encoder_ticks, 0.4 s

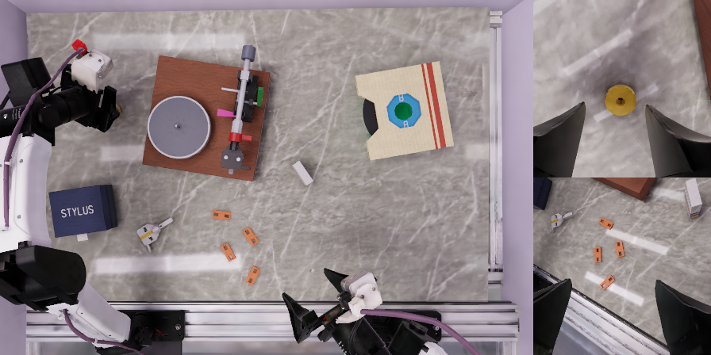R joints 61 52 51 -33 20 39, 166 -69 231, 68 53 -51, 38 -85 -37, 86. L joints 12 135 116 -48 19 38, 524 379 51, 44 -24 -87, -49 -87 -1, 62. Camera 359 1 856, 0 1 -100, 0 -100 -1
2746,2635,2630,1667,2276,2493,86,2180,3586,3363,1506,2259,2475,62

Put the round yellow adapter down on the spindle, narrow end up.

2746,2635,2630,1667,2276,2493,86,2177,3587,3361,1500,2260,2471,61
